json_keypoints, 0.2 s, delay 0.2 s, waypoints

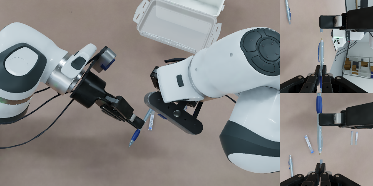R 302 -64 171, 26 33 -91, 43 81 41, 5. L 224 -5 160, -43 -80 -41, -26 -32 91, 8. Camera 0 -3 799, 43 -1 -90, 0 -100 1
{"right": {"points": [271.0, -103.2, 279.8, 296.7, -74.0, 165.6, 307.2, -54.2, 175.6]}, "left": {"points": [275.9, 92.1, 209.0, 220.7, -9.0, 172.7, 228.0, 0.0, 147.3]}}

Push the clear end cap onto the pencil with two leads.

{"right": {"points": [267.1, -101.7, 280.4, 293.9, -71.1, 167.1, 302.4, -54.9, 175.2]}, "left": {"points": [275.9, 92.0, 209.1, 221.0, -8.6, 171.4, 227.4, -0.4, 148.6]}}
